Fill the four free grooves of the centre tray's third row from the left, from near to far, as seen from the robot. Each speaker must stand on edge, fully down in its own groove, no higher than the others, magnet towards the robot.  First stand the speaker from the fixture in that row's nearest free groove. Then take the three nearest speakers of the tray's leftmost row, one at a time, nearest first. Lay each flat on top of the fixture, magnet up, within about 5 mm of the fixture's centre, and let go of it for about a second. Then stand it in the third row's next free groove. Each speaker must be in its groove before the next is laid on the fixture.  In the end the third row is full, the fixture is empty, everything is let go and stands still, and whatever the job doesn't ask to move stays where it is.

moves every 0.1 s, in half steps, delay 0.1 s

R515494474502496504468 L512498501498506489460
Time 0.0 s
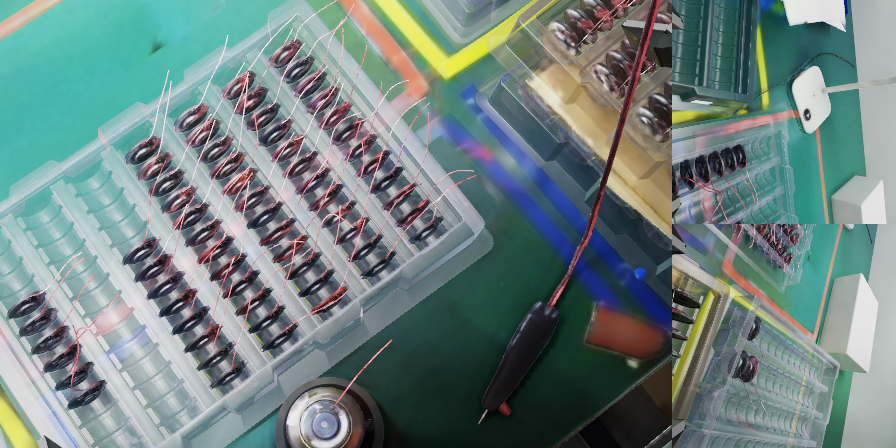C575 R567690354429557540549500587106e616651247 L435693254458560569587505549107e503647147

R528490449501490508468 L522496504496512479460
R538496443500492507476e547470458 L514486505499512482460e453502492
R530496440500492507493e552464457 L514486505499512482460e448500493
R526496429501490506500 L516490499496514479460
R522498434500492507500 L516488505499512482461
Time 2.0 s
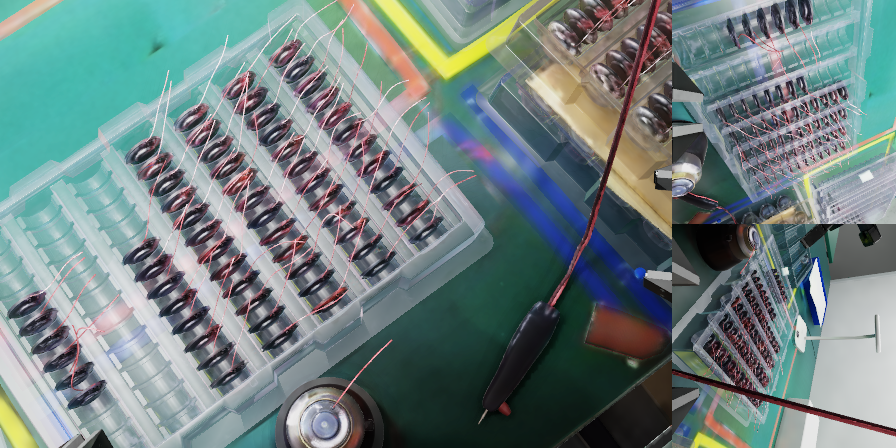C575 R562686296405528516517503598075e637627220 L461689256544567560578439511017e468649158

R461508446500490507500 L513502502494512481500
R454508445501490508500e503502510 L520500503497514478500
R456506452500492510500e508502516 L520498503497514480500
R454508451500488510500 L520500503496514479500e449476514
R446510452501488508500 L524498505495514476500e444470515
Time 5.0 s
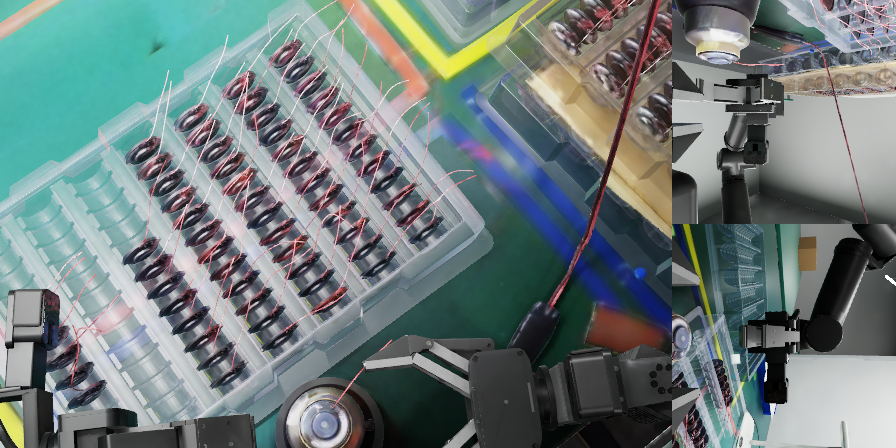C575 R509695262401503489489500599075e622646239 L488688259599499512499400500017e442637195

hold
hold
hold
hold
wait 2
R494500501500500500460
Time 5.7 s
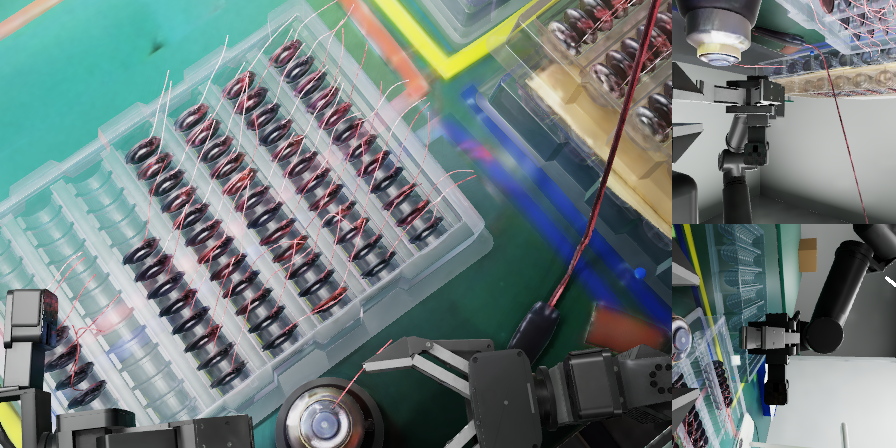C575 R509695261401503488488500599075e622646239 L488688259599500512500400500017e441636195

R490500500500500500460
R488500499500500500466
R487502498500500500485
R487502498498500499495
R486502499e498504513
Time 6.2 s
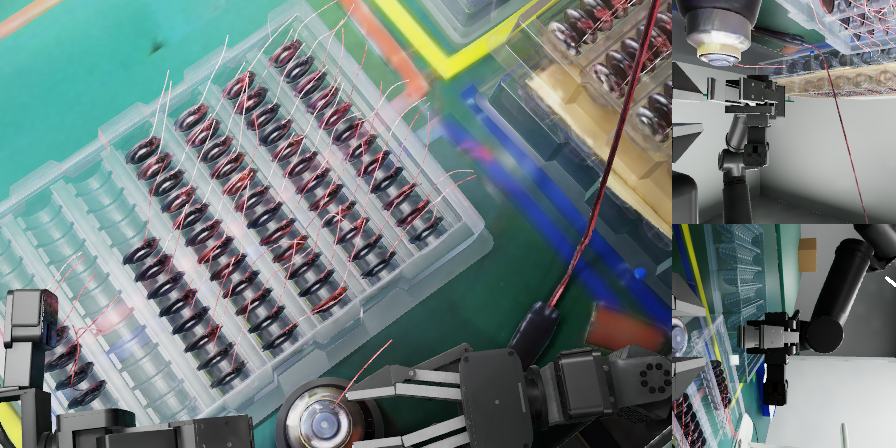C575 R507695262401504488488500599031e621647240 L488688259599500512500400500017e441636195

R486500499e496504515
R487502498
R490504497
R487504498
R487504498
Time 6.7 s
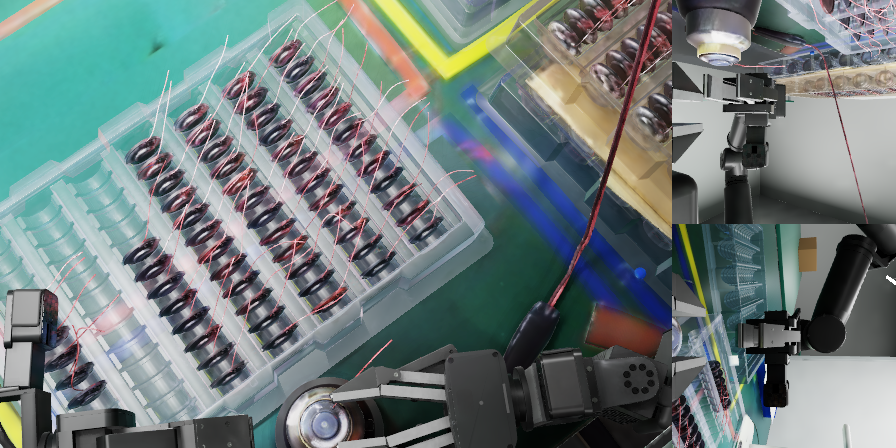C575 R504695261401504488488500599031e620648242 L488688259599500512500400500017e441636195

R487504498
R490508497e494506515
R491510498e493506520
R494510498
R497508500
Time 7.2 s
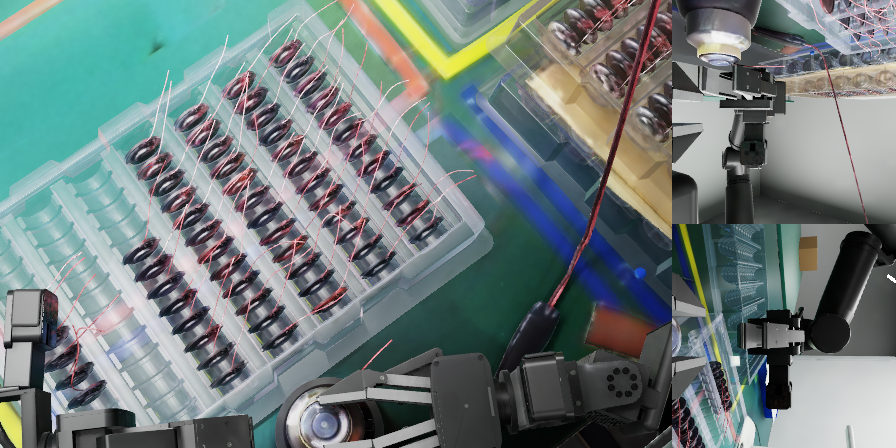C575 R502697261401504488488500599031e618649243 L488688259599500512500400500017e441636195

R497506500
R498504499
R498502499
R498504499
R498506499e498502513
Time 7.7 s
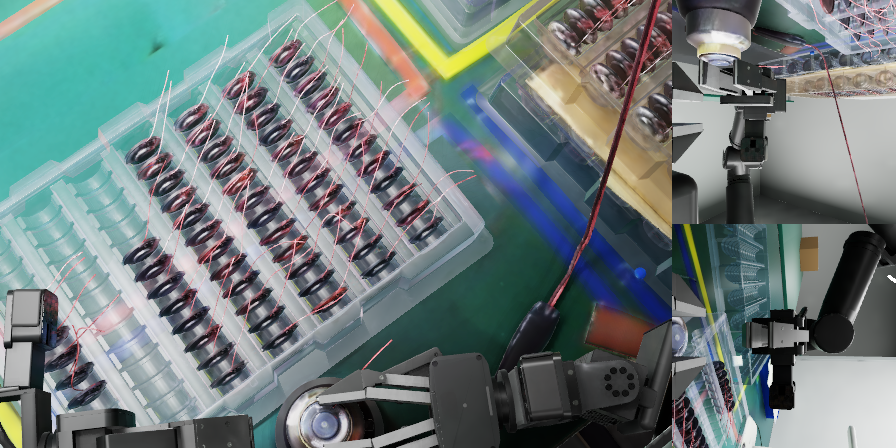C575 R502698261401504488488500599031e617650244 L488688259599500512500400500017e441636195

R498506499e498502516
R500508497
R500500500
R500500500500500500500
hold
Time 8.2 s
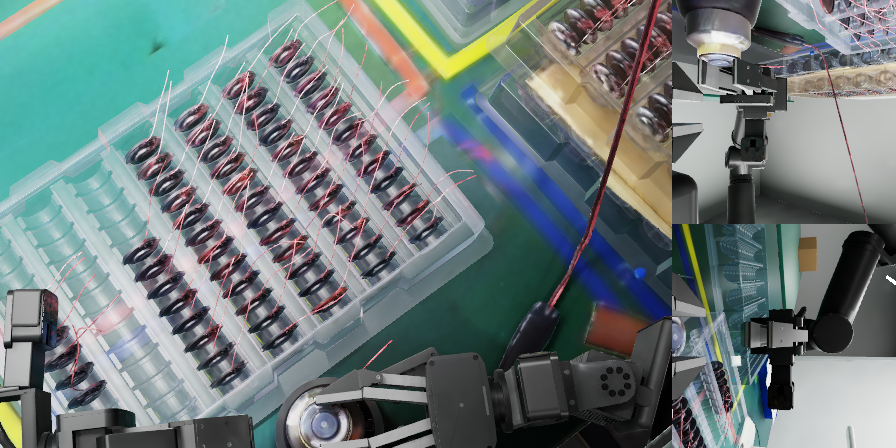C575 R501698261401503488488500599031e617650246 L488688259599500512500400500017e441636195

hold
hold
hold
R498502499500500500469
R500502500500500500469
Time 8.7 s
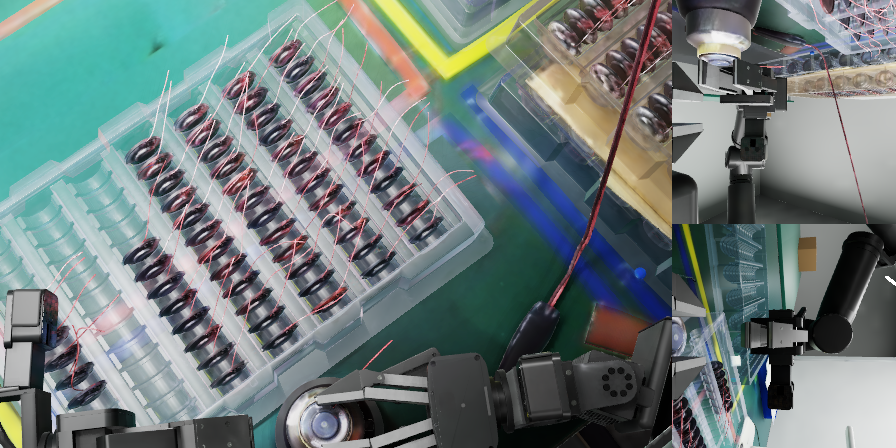C575 R502698261401502488488500599026e617650246 L488688259599500512500400500017e441636195

R500504500498500499479
R500504500498500499479
R500504500501500498479
R500492500 L507500500
R500480500 L515500504
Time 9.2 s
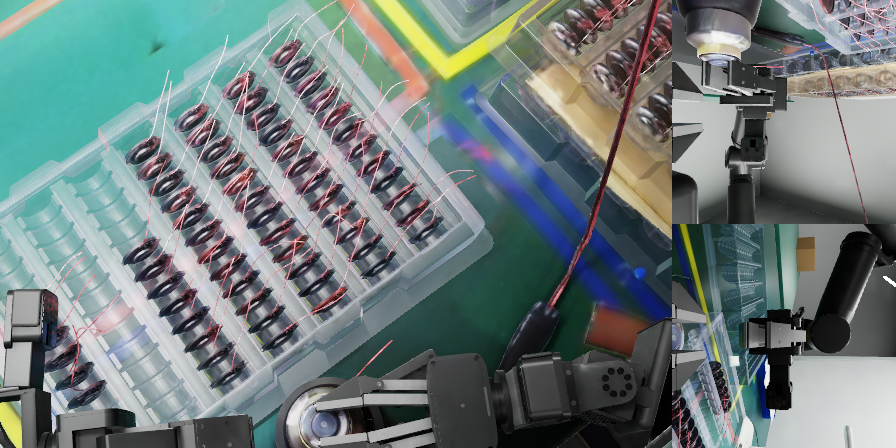C575 R501698261401503488488500599021e618650246 L488688259599500512500400500017e441636195

R503464500 L519500504
R501456498 L519500504
R503464500 L516500502
R503470500 L513498502
R504478501 L510498503
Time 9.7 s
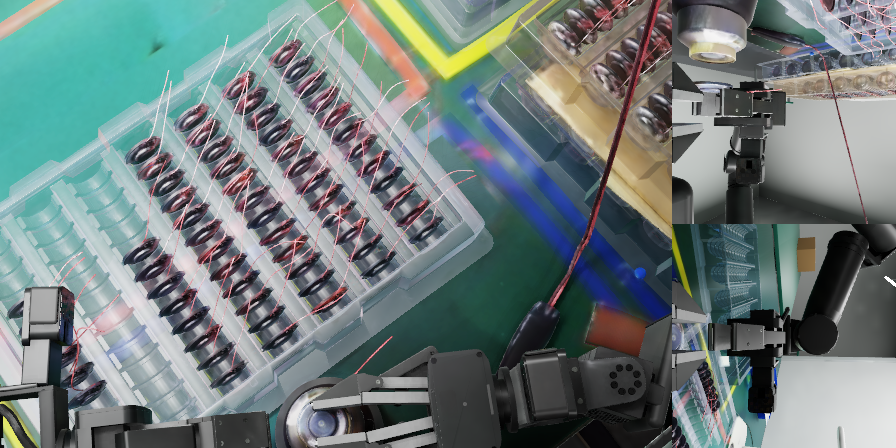C575 R501691261401503488488500599021e622647245 L491689259599501512501400500017e442637195

R503482500 L509498502
R502484501 L510498500
R502484501 L509498502
R504484501 L509498502
R503486500 L509498502
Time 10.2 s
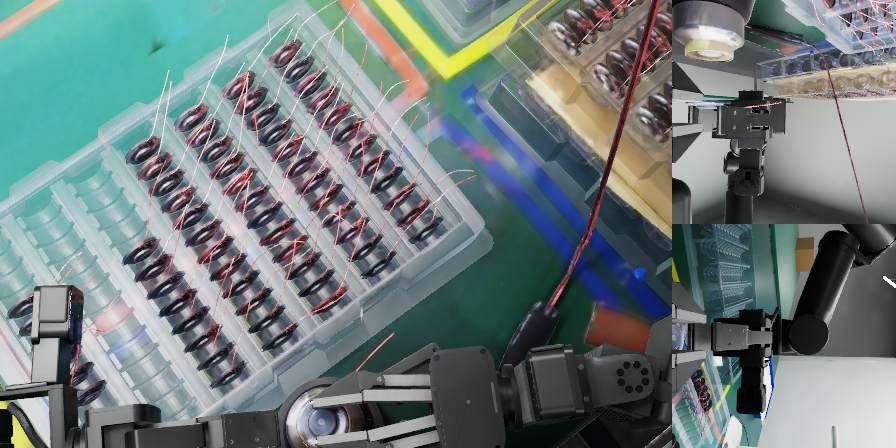C575 R501687261401503488488500599021e624646245 L493689260599501512501400500017e443638195

R502486501 L509498502
R502488501 L509498502
R502492501 L506498502
R503496500
hold
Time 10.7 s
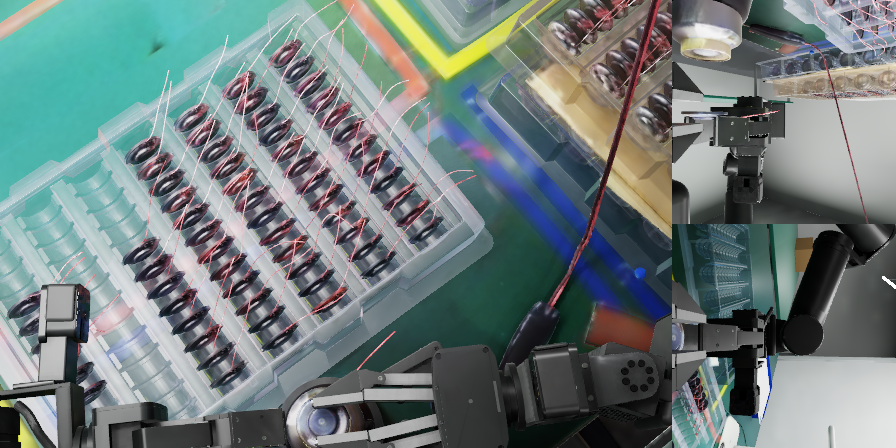C575 R501685261401503488488500599021e626645245 L494689260599500512500400500017e444638195

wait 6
L507500500
L513500500
L516500499
L516500499
L512500501
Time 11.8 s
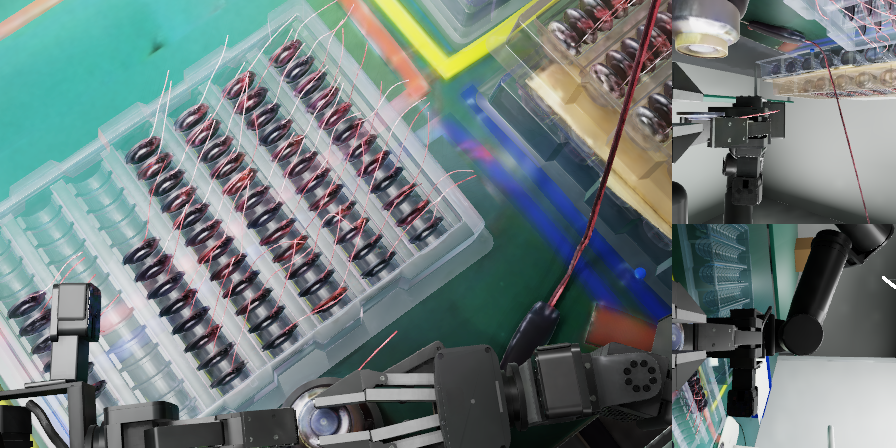C575 R502684261401503488488500599021e626645245 L496689260599500512500400500017e444639194

L509500502
L510500500
L507500500
hold
L500500500500500500484
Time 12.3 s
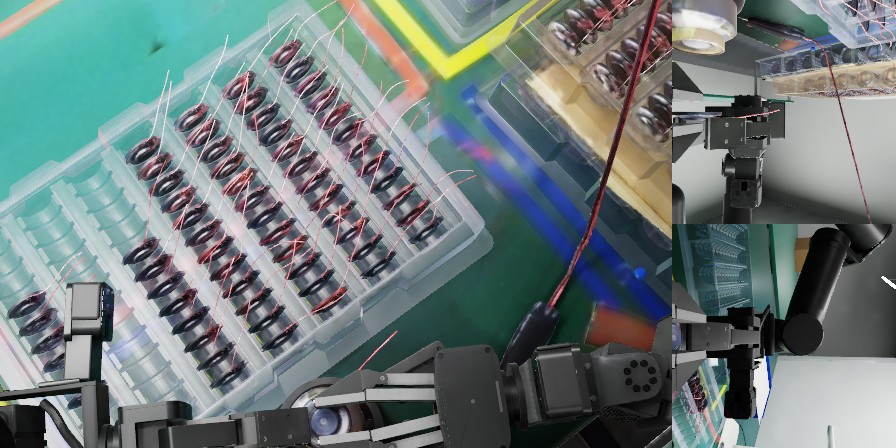C575 R502684261401503488488500599021e626645245 L499689260599500512500400500017e445640194

L500500500500500500484
L499500502500500500492
hold
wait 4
R500500500498500499516
R500500500498500499516
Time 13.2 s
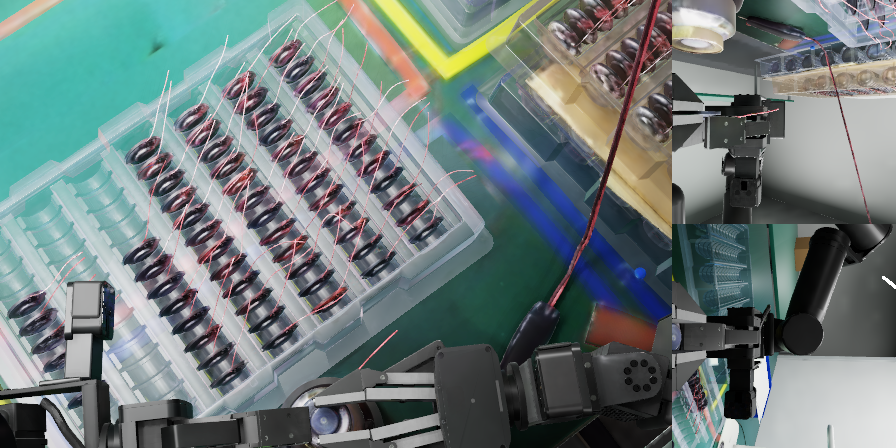C575 R502684261401503488488500599021e626645245 L499688260599500512500400500003e445640194

R500502500500500500514
hold
hold
hold
hold
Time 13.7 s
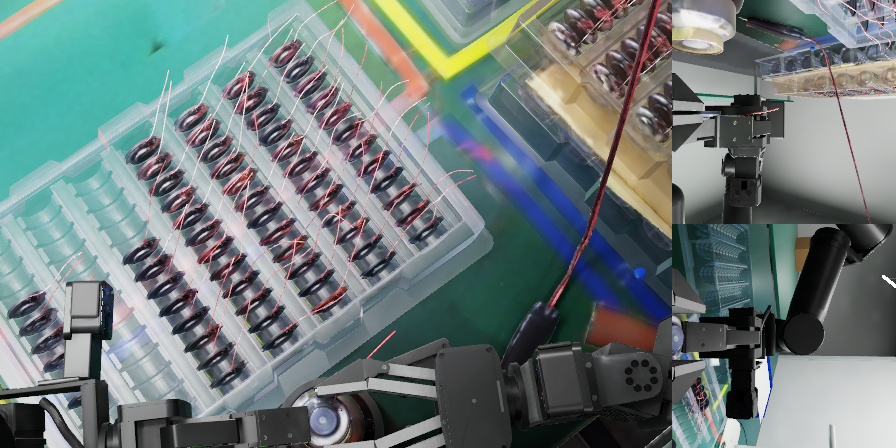C575 R502685261401503488488500599036e626645245 L498688261599500512500400500003e445640195

R498490499 L488500499500500503498
R498480499 L477500498502502504498
R502480501 L461500506510508517498
R504488501 L453500512517512528498
R504496501 L450494523520514533498
R502500501 L452496527520514533498
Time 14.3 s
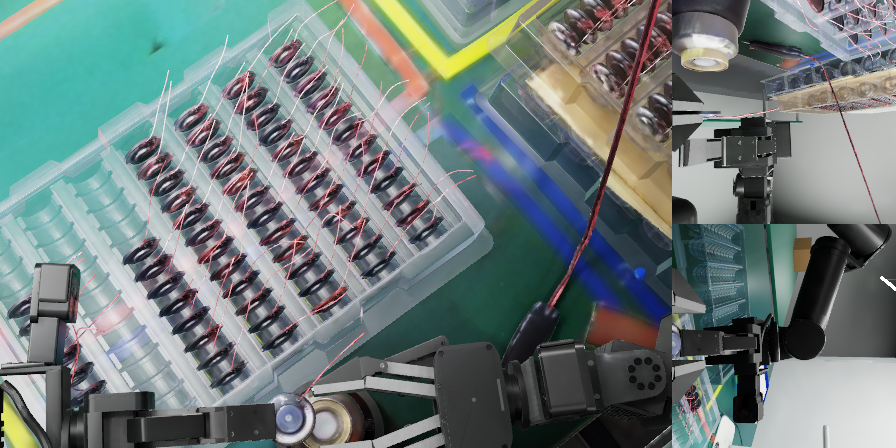C575 R501681261401503488488500599036e628644245 L491689262599513506514401492003e441636196

L456496532520516533498
L459496534520516533498
L461494538520514533498
L463496540520514533498
L464498541520516533498
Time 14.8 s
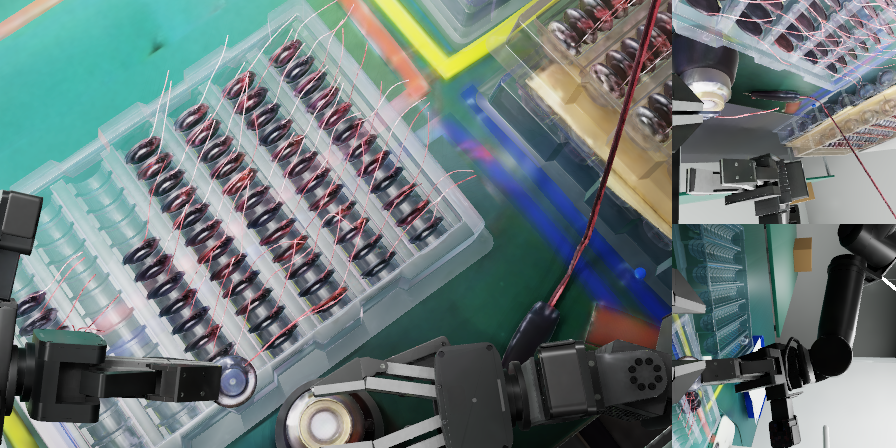C575 R501681261401503488488500599036e628644245 L480690269591541499539412472003e436629202

L466498542520516533498
L469498544522516531498
L469498544522516531498
L472500544519516532498
L472502544519514532498
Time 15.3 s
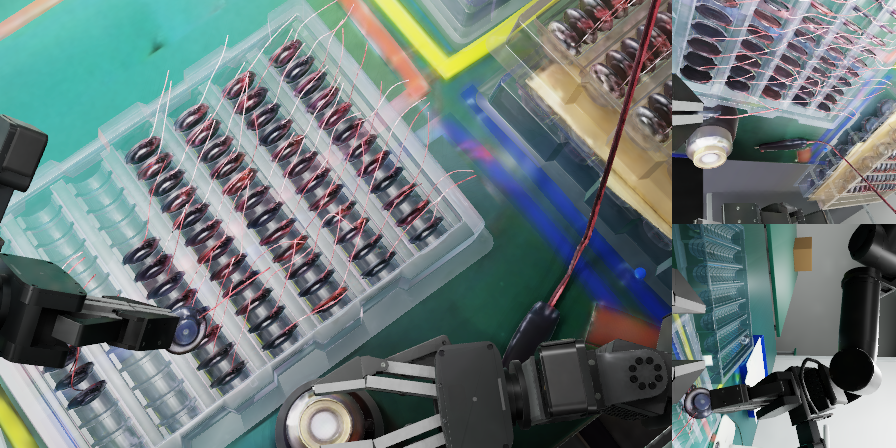C575 R501681261401503488488500599036e628644245 L471691280575566497557433452003e434623207

L474504545520514533498
L474504545520516533498
L476506545519516532498
L478508546519516532498
L479512544519516532498
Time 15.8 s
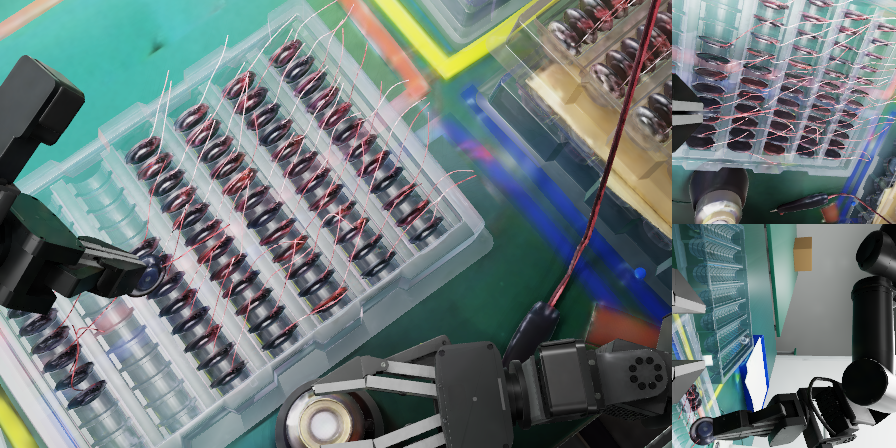C575 R501681261401503488488500599036e628644245 L463693291552585502566462435003e434619213

L479514544519516532498
L482520541519516532498
L486522535517514528498
L494516521510510517498
L499518512506506509498
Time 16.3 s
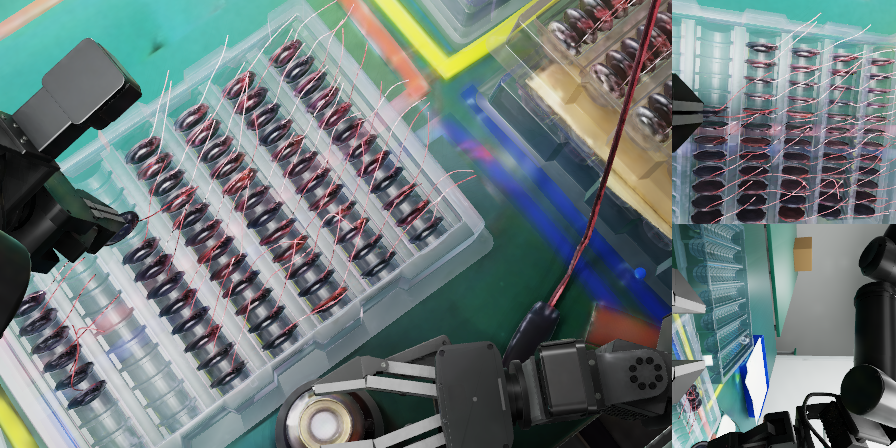C575 R501681261401503488488500599036e628644245 L457697301528595511563490423003e436619217

L496522512505504506498e512516501
L495524506504502505498
L502520504502502504498
L501514506
L502514504503502502498
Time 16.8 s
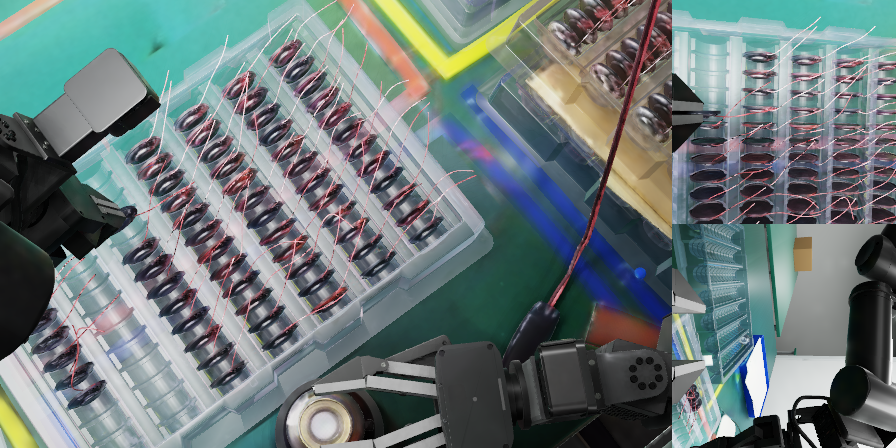C575 R501681261401503488488500599036e628644245 L456702303523596514561497421003e438621218

L498514503
L499514502500502503498
L498514503
L502510501
L500504500
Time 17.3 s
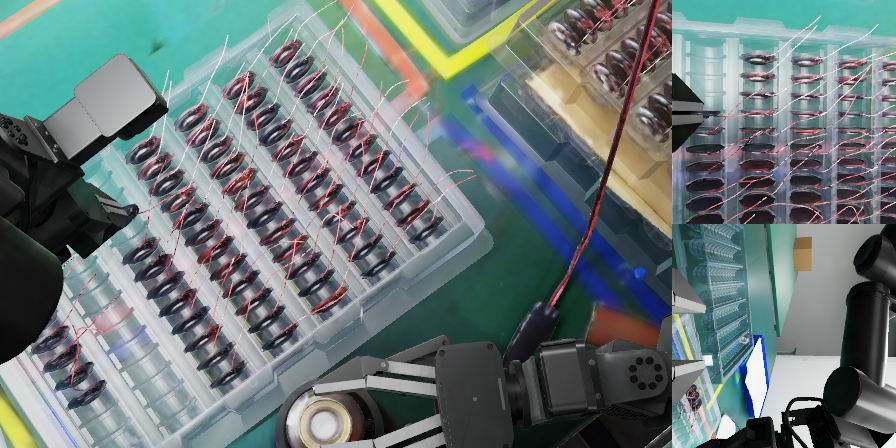C575 R501681261401503488488500599036e628644245 L456704304521596515560499420003e439622218

hold
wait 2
L500508500
L498514499502500501498
L500512497
L501512496
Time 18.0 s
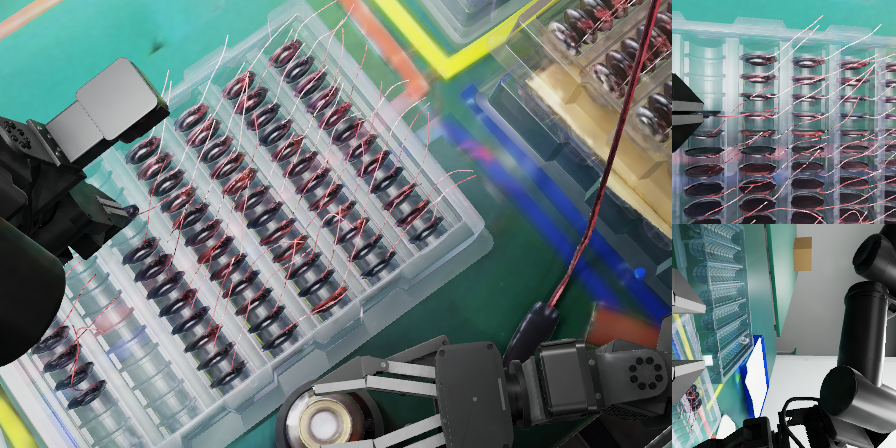C575 R501681261401503488488500599036e628644245 L456706305521596516560500420003e439623218

L500514497
L500512497
L501510498
L500512500
L501512498
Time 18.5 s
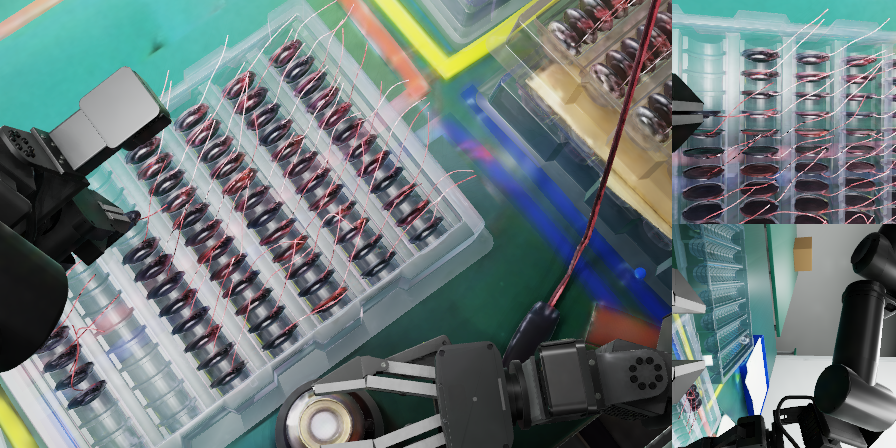C575 R501681261401503488488500599036e628644245 L456709304521596516560500420003e440624218

L501512498
L502514501
L500516500
L501514498
L501512498
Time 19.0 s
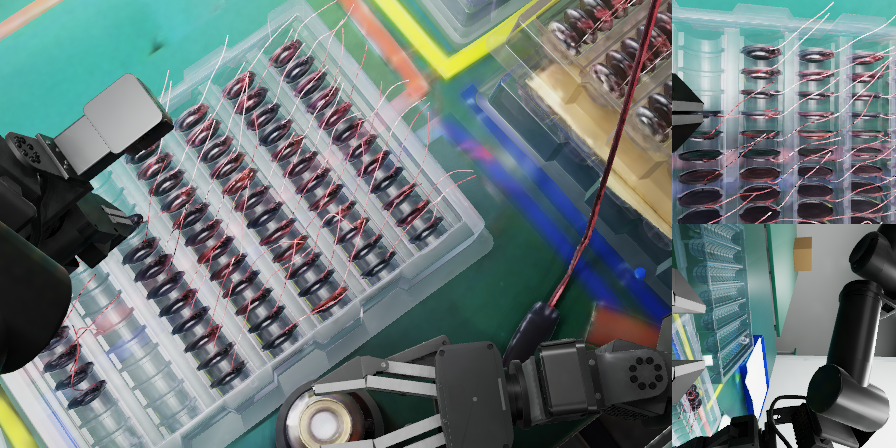C575 R501681261401503488488500599036e628644245 L456712304521596516560500420003e441625219

L503512500
L503512500
L501512498
L501512498
L500512500
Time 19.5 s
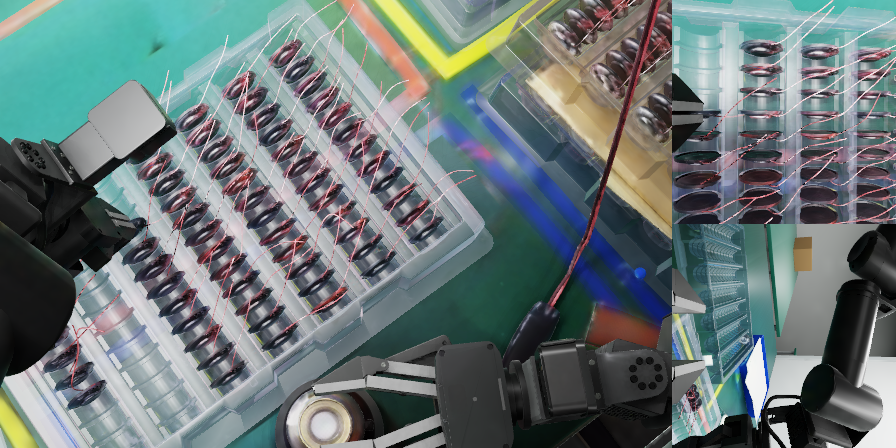C575 R501681261401503488488500599036e628644245 L456714304521596516560500420003e442626219

L500510500
L501510498
L501508498
L503508500
L502506501
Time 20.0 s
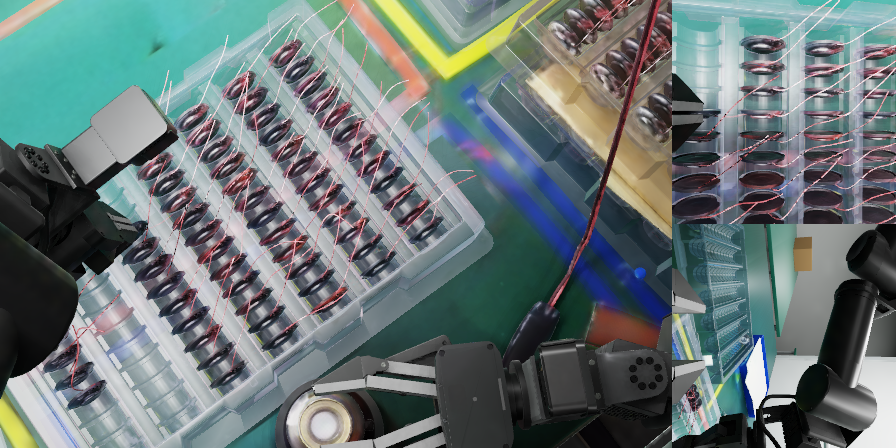C575 R501681261401503488488500599036e628644245 L456716304521596516560500420003e443626219

L501506498
L500500500
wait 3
L500500500500500500514
L500500500500500500512
L500500500500500500509
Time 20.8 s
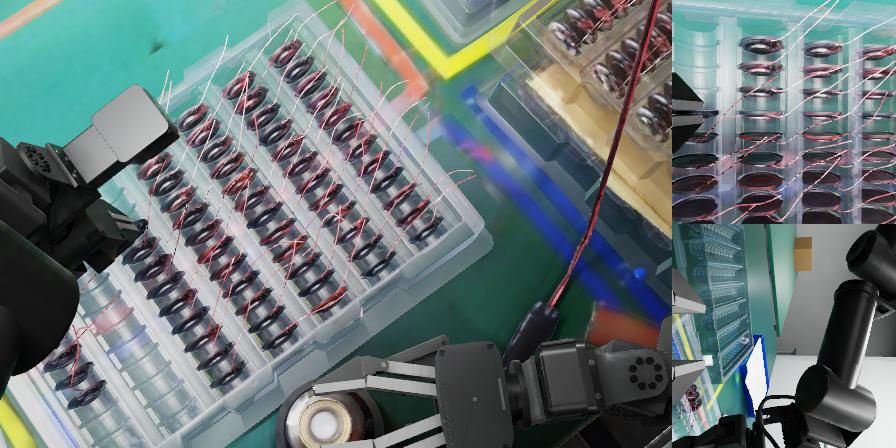C575 R501681261401503488488500599036e628644245 L456717304521596516560500420008e443626220

hold
hold
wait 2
L500490497
L498478493
L493468470
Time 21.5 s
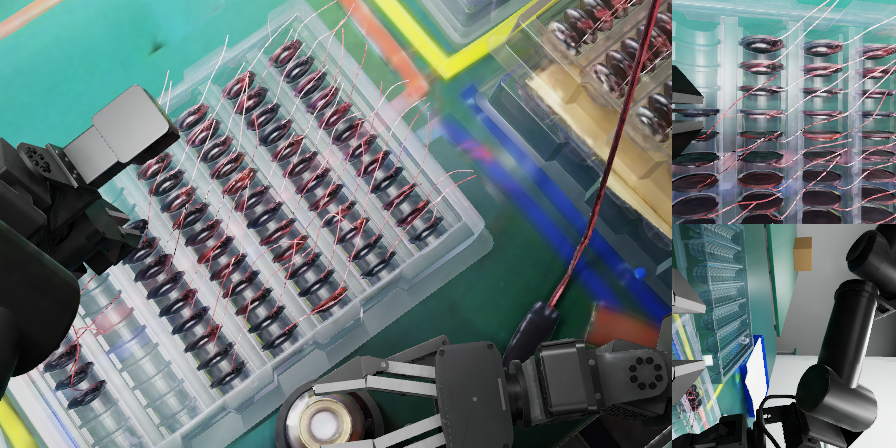C575 R501681261401503488488500599036e628644245 L456716304521597516560500420013e442626218

L490462447
L488472453
L490484450
L490488437
L486492432
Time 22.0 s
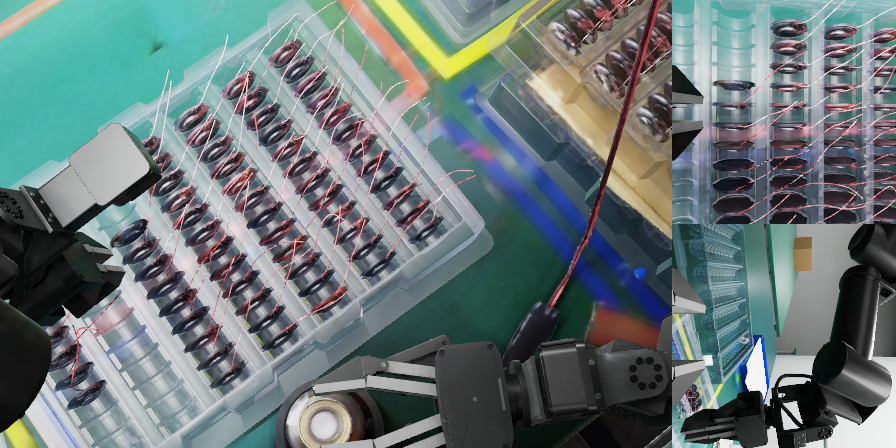C575 R501681261401503488488500599036e628644245 L454709293521597516560500420013e435624208

L485496434
L489500434
L488504439
L493502460
L496506469
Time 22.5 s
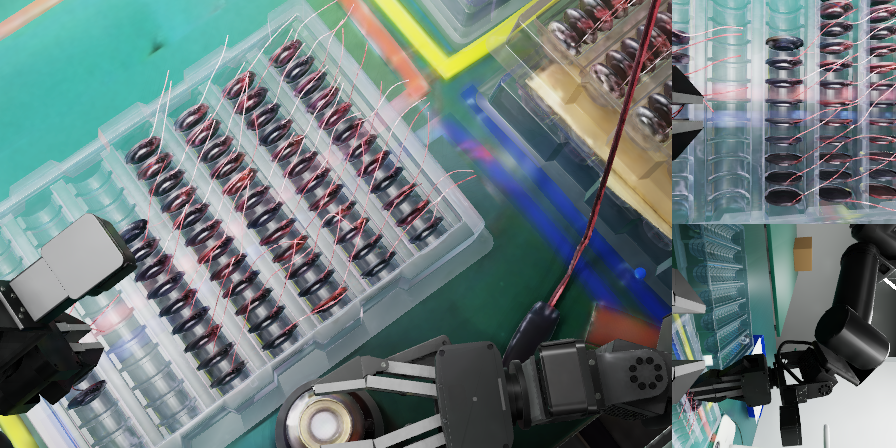C575 R501681261401503488488500599036e628644245 L450709277521597516560500420013e429622193

L498510473
L496512472
L497510478
L499508482
L501506486
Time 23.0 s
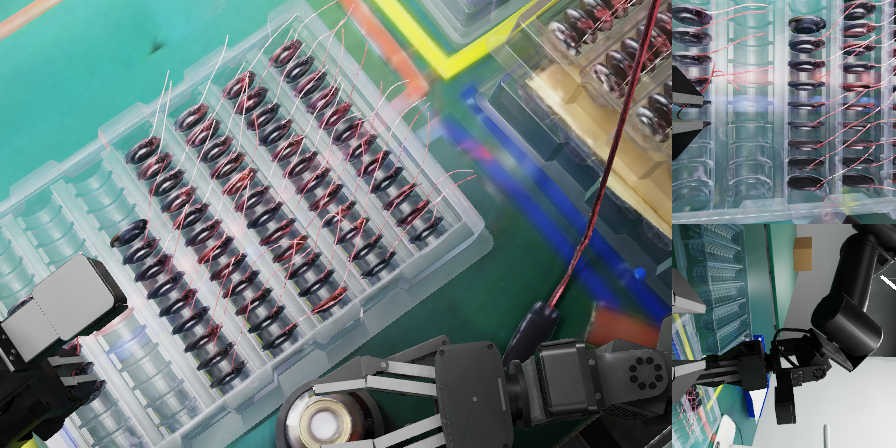C575 R501681261401503488488500599036e628644245 L449712271521597516560500420013e428621188

L501506486
L501506486
L499506484
L500504490
L502502494
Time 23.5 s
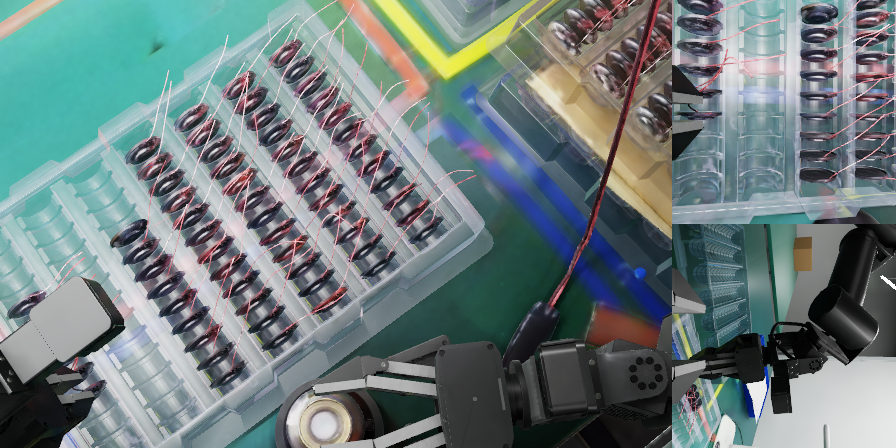C575 R501681261401503488488500599036e628644245 L448713268521597516560500420013e428621185

hold
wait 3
L504510501
L503520502
L503520500497502500500
L502514501
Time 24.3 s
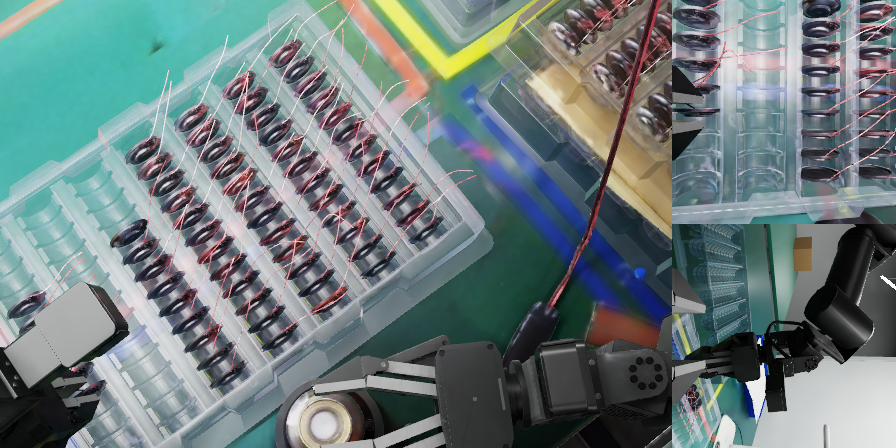C575 R501681261401503488488500599036e628644245 L449716267521596516560500420013e429622185

L502506501
hold
L499500502500500500487
L499500502500500500487
L497500500500500500494
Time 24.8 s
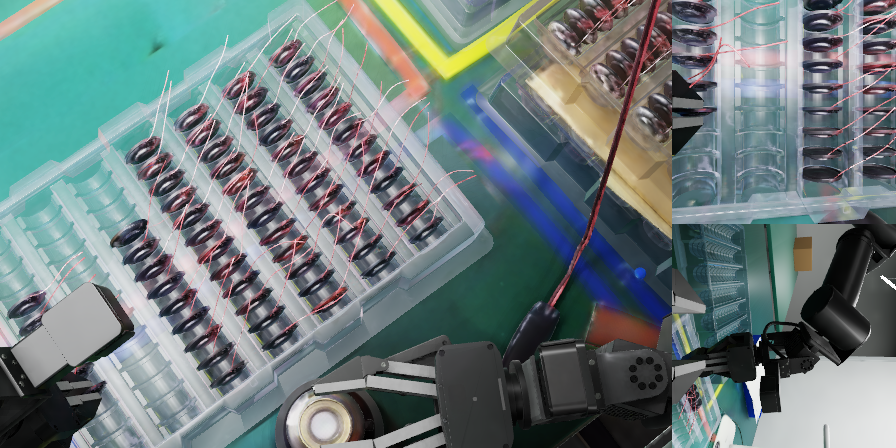C575 R501681261401503488488500599036e628644245 L449717268521597515559500420005e429622186

hold
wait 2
L500488500
L500476500
L503460500
L507452500
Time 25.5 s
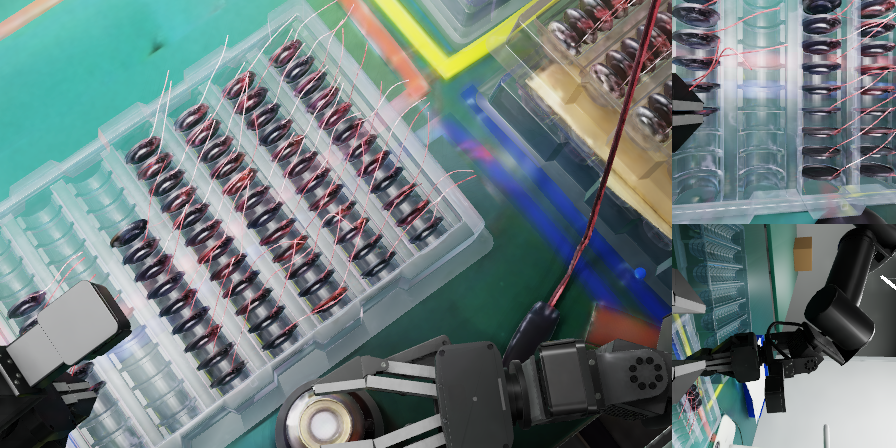C575 R501681261401503488488500599036e628644245 L449714267521597515559499420004e428621186

L516450499495494486498
L518454499486488475498
L517458500484486471498
L522462501484486471498
L527468498483484470498
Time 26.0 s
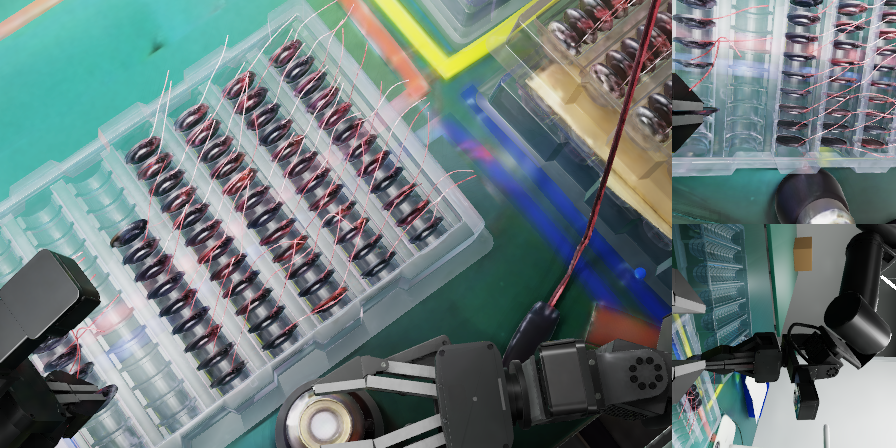C575 R501681261401503488488500599036e628644245 L454704265538592507563479426004e427619186

L531472498483484470498
L531474498483486470498
L535478496481486468498
L536480495481484468498
L539482494481484468498
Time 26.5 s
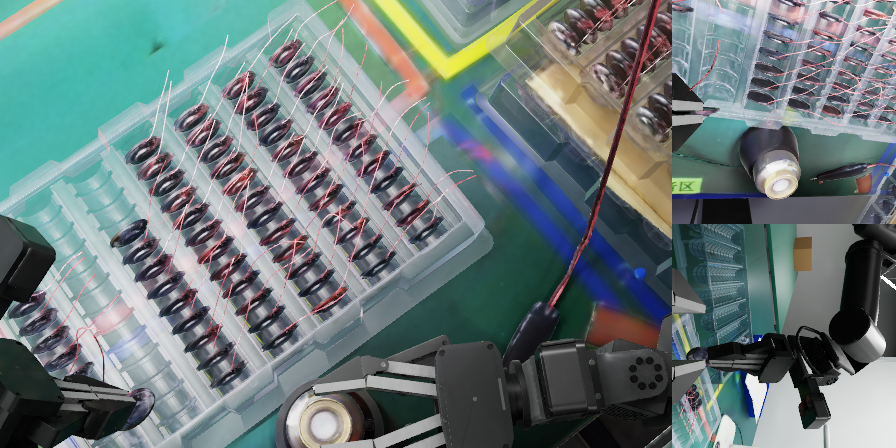C575 R501681261401503488488500599036e628644245 L463697263562578499562449440004e428620190

L539484494481486468498
L539486494481486468498
L539488494481486468498e520528507
L541488496481486468498e521530506
L545490496482484467498
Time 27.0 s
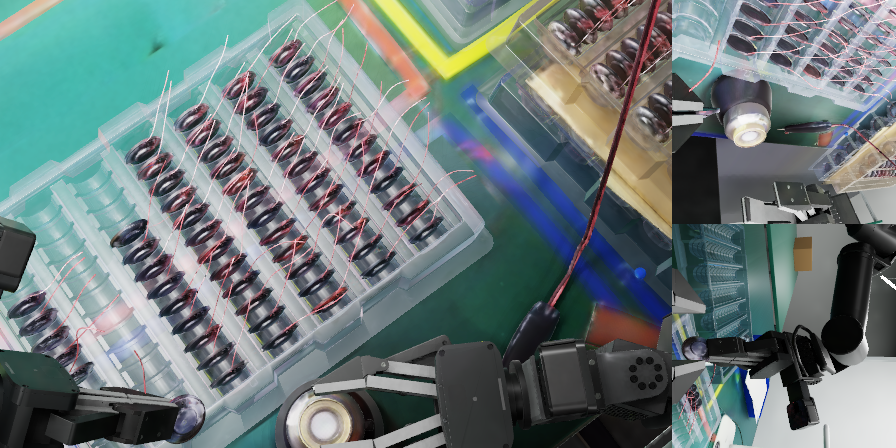C575 R501681261401503488488500599036e628644245 L473692262582557496550424459004e431625192

L544492495481484468498
L542494494481486468498
L544492495480486467498
L544494495480484467498
L542494497481484468498
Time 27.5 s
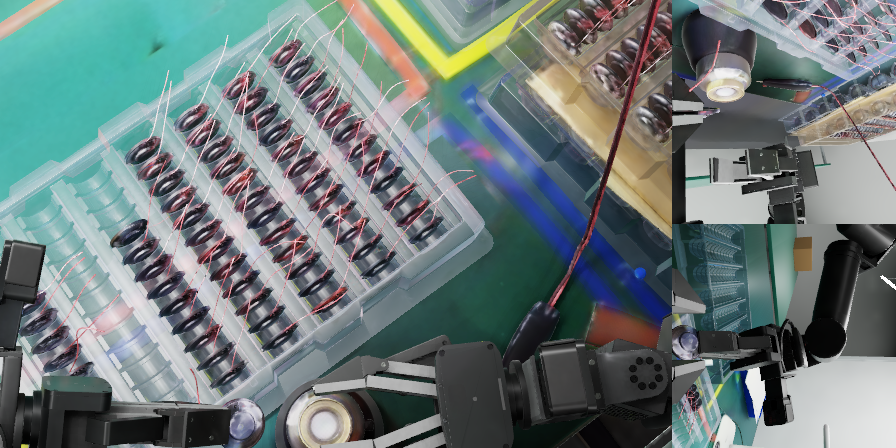C575 R501681261401503488488500599036e628644245 L484690260595530501530407479004e436631194

L542496497481486468498
L540496500483488470498
L527498500488492479498
L522500501492494487498
L520498503494496491498
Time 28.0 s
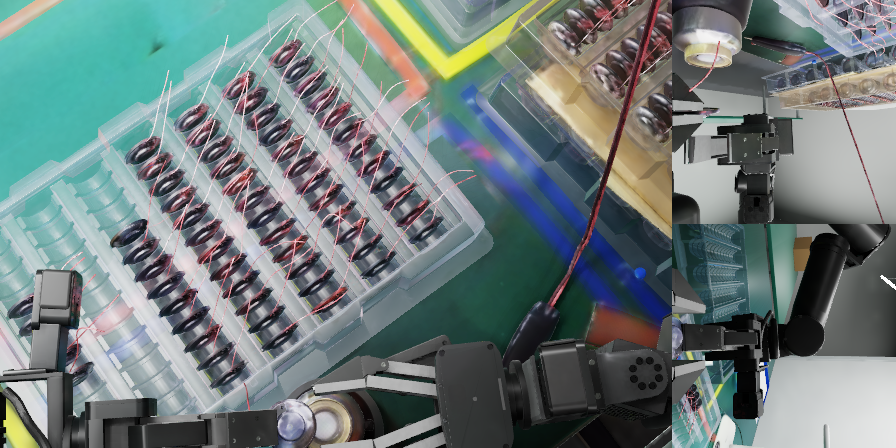C575 R501681261401503488488500599036e628644245 L493689260599508508508401494003e442637194

L522500501495496494498
L517498500496496495498
L516498499498496493498
L517498500498498493498
L516500502496498495498
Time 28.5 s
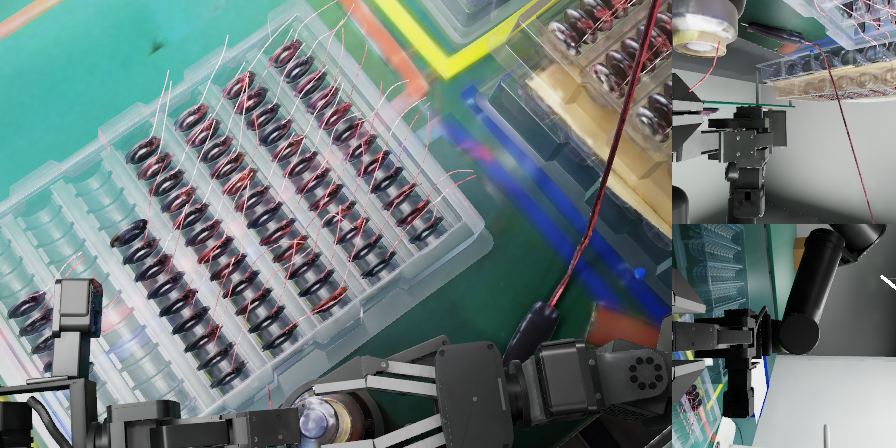C575 R501681261401503488488500599036e628644245 L497688260599502511502400498003e444639194

L510500503498498496498
L504500501
hold
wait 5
R501506498
R501512498
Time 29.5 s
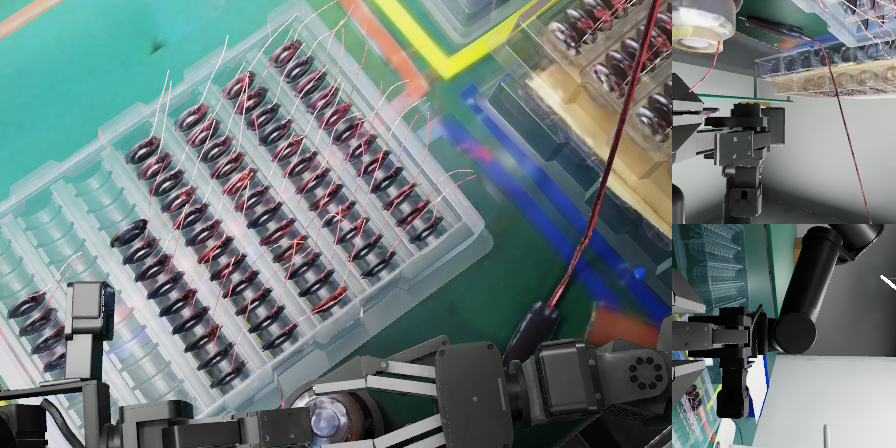C575 R502681261401503488488500599036e628644245 L499688260599500512500400500003e445640194

R500514497
R497510498
R497506498
R497506498
R497506498
